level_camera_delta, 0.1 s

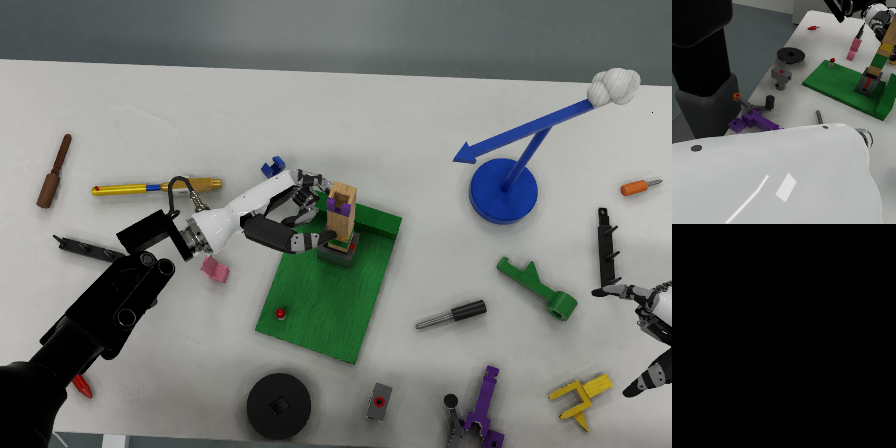R 315 802 110, -86 48 -18, -25 -8 97, 95, tips -42 98 188, -33 204 188, -48 131 147, -67 136 137, -87 143 129. L 1 810 255, 94 -13 -32, 33 0 95, 26, tips 17 110 196, 17 171 199, 28 130 154, 49 134 148, 71 139 144. Camera 956, 0 96 30, 100 0 0

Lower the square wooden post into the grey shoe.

L501505500500500500474i500500500
